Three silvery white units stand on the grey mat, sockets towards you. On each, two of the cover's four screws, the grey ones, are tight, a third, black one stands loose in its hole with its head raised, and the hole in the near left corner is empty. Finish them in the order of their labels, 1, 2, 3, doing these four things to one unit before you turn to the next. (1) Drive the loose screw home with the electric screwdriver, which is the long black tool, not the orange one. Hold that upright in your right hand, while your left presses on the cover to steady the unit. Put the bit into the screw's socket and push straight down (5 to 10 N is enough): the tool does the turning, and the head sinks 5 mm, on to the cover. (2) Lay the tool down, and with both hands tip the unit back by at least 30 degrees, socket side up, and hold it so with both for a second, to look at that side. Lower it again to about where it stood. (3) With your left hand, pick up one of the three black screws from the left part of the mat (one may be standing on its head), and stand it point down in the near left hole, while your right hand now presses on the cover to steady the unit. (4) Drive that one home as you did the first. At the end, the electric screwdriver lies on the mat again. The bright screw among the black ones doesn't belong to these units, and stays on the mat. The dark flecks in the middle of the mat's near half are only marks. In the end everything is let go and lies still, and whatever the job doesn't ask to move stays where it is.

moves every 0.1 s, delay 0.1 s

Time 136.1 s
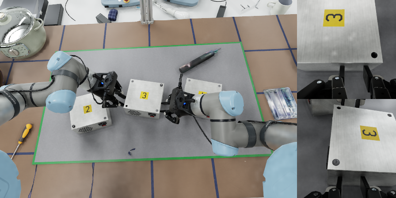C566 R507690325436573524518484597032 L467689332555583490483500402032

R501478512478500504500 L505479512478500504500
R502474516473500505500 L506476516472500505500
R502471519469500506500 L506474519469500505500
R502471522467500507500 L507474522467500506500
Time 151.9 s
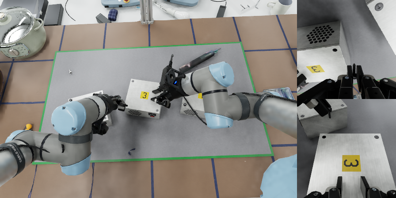C566 R498680335433573512518499598032 L466672327521579558406499535010

L516514489508500496490
L508511493504500498490
L504507496
L502504497
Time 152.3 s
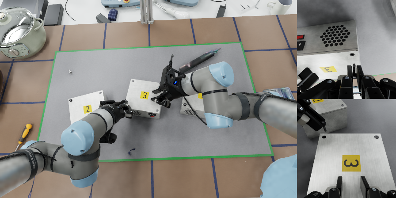C566 R498680335433573512518499598032 L470675325524574563406500535010

L501503498
L500502498
L500501498
hold
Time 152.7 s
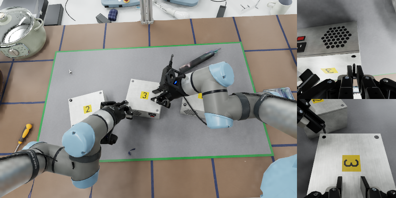C566 R498680335433573512518499598032 L470675325524574563406500535010

hold
hold
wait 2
L500500500498500500490
L499501500496500500490
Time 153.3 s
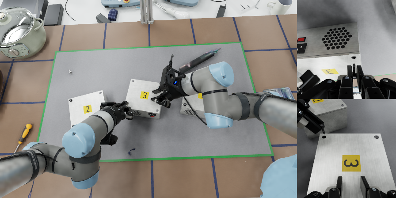C566 R498680335433573512518499598032 L470676324524574563406500535010

L499502500494500500490
L499502500493500500490
L499505500493500500490
L499506500494500500490
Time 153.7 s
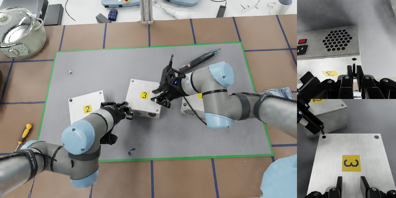C566 R498680335433573512518499598032 L470676324524577559406502535010

L499508500496500500491
L500510500
L500510501
L500512501
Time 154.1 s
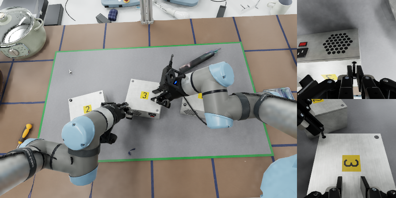C566 R498680335433573512518499598032 L470678324524579556406503535010

L500509501
L500506501
L500504500
L500503500
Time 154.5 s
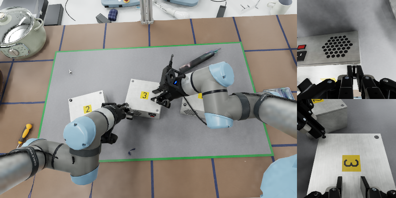C566 R498680335433573512518499598032 L470680324524579556406503535010

L500502500
hold
hold
hold
hold
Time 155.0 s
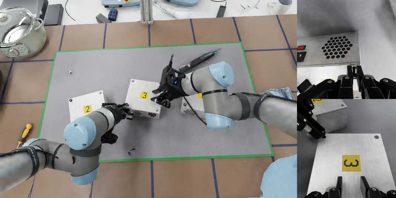C566 R498680335433573512518499598032 L470680324524579556406503535010

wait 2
L500500500500500500522
L500500500500500500522
L499496498500500500522
L498493497500500500522
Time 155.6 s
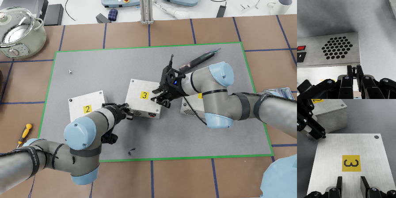C566 R498680335433573512518499598032 L470680324524579556406503535022

R501500499 L496485492500500500510
R501499499 L495477489
R500491499 L494475488
R499483499 L495476488
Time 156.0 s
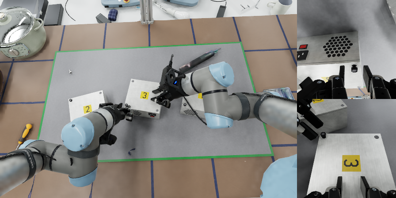C566 R498680335433574512518500598032 L469678322524579556406503535032

R498483500 L496482491
R498485501 L497488494
R499489501 L498493497
R499493501 L499496499
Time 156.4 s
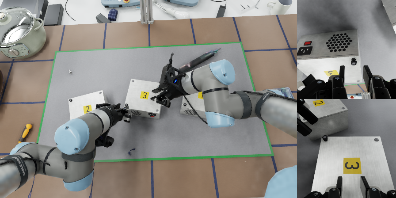C566 R498677334434574512518500598032 L468673320524579556406503535032

R499495501 L499498499
R500497501
hold
hold
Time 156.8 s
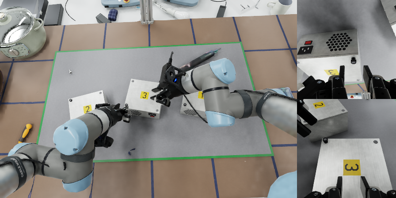C566 R497676334433574512518500598032 L468672319524579556406503535032

hold
hold
hold
R502496502499502499531 L501496503497499499500
R504490504498504498531 L502492505494498498500
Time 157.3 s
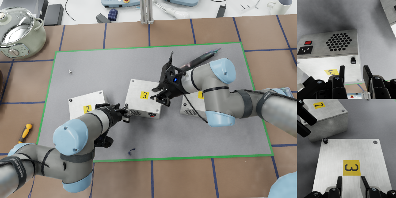C566 R497676334433574512518500598032 L468672319524579556406503535032

R512484512494514495531 L504481509486497496500
R520479520491523492531 L505471513479495494500
R533474533486537487524 L507462518470493492500
R543469542482548484510 L509454522463491491500
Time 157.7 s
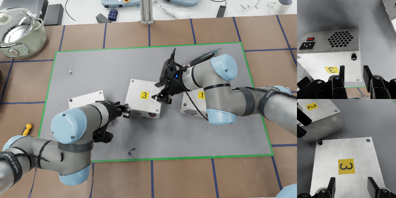C566 R501672338439578516530504595064 L469668322525585546406511531032

R551469551481558483500 L510453524457489491500
R557470555481565482500 L511453526453488491500
R559475558485570483500 L511461526451487493500
R561480559489572484500 L512468526449487495500
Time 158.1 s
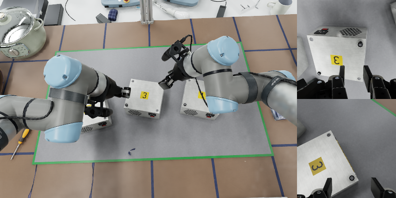C566 R511666349459588526567510574063 L471659328528594520405525518032

R561487559494574485500 L512480527449487498500
R562495559498575486500 L512490527448487500500
R562506559503575487500 L512503528448487502500
R562514559507575487500 L512513528448488504500
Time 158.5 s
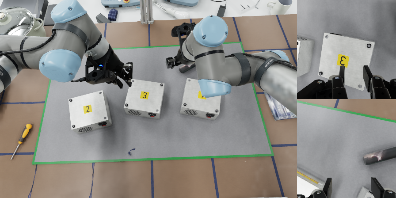C566 R528663365495593535599501513063 L474654335531592478405530493032

R561529559513574488500 L511527528449489507500
R561542559518573488500 L511538528451490509500
R557552556522568488500 L510544526455492510500
R554558553524563489500 L510547523459493510500
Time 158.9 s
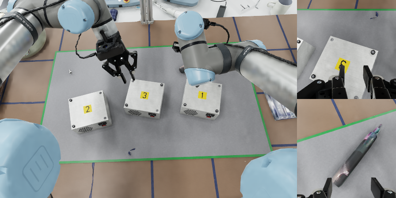C566 R541669378524590538591493459063 L476659342530580448405520476032

R544559543522552490500 L508545518467495509500
R536557535519541492500 L507544514474497507500
R524550523513528494500 L505537508483498505500
R514543514508517497500 L504531505490499503500
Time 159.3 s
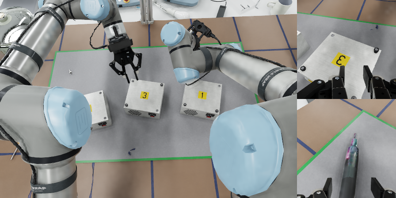C566 R553682389549580536562497422063 L478670347528564428406504467032

R507530507504509498500 L502522502494499502500
R503520503502505499500 L502514501497500501500
R501511501 L501508500
R500506501 L501504500
